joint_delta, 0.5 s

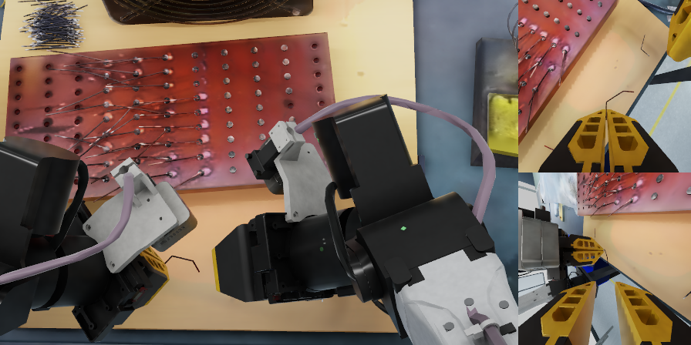R joints 23 84 50 -34 -44 20, 234 -6 114, -2 75 -66, 19 -65 -74, 23. L joints -19 78 41 -32 24 27, 243 77 65, 19 -48 -86, -79 -59 16, 0. Camera 94 -89 864, 29 9 -95, 3 -100 -8

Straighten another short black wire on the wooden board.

R530515512543515542501 L546460456555602529500
